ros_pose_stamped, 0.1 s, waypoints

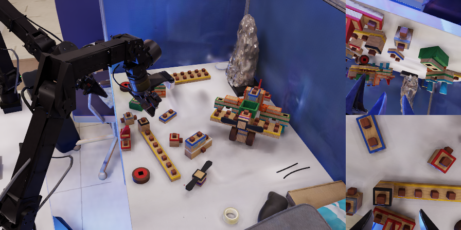R 413 -48 114, 22 5 -97, 13 -99 -2, 50. L 301 68 132, 71 -20 -67, 3 97 -26, 20. Camera 161 -819 740, 31 71 -63, 92 -40 0
right_pose: {position: {x: 0.4131, y: -0.0484, z: 0.1138}, orientation: {x: -0.992, y: -0.062, z: -0.112, w: 0.017}}
right_gripper: {position: 0.0502}
left_pose: {position: {x: 0.3014, y: 0.0684, z: 0.1321}, orientation: {x: -0.037, y: 0.914, z: -0.125, w: 0.384}}
left_gripper: {position: 0.0196}

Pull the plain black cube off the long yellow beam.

right_pose: {position: {x: 0.4028, y: -0.0350, z: 0.1048}, orientation: {x: -0.994, y: -0.051, z: -0.096, w: 0.008}}
right_gripper: {position: 0.0504}
left_pose: {position: {x: 0.3011, y: 0.0681, z: 0.1320}, orientation: {x: -0.034, y: 0.915, z: -0.124, w: 0.382}}
left_gripper: {position: 0.0204}
